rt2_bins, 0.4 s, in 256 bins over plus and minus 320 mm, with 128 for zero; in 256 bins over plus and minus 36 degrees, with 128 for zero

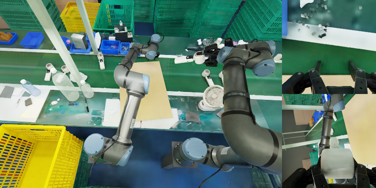R 449 -289 456, 20 88 -43, -15 -41 -90, 55. L 875 -56 12, 24 4 -97, 14 -99 0, 58. Camera -156 34 1023, 52 0 -85, 4 -100 3

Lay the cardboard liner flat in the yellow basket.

0 128 128 128 128 128 128 213 128 128 126 128 128 128 85
